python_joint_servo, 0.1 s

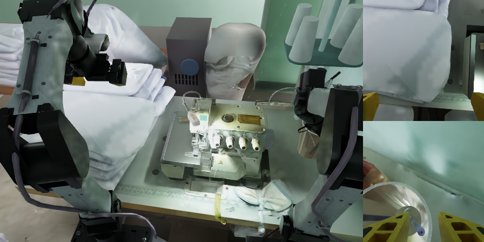R joints -8 85 52 -26 37 47, 325 -372 146, 32 -65 -68, -91 -42 -2, 28. L joints 14 77 97 -83 6 11, 277 273 328, 46 1 -89, 2 -100 0, 94. Camera -252 -19 699, 72 12 -68, 11 -99 -5
right.servo_j([-0.146, 1.487, 0.904, -0.446, 0.651, 0.812])
right.gripper.move(0.028)
left.servo_j([0.236, 1.349, 1.686, -1.443, 0.111, 0.192])
left.gripper.move(0.094)

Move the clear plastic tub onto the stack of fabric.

right.servo_j([-0.174, 1.512, 0.889, -0.407, 0.616, 0.773])
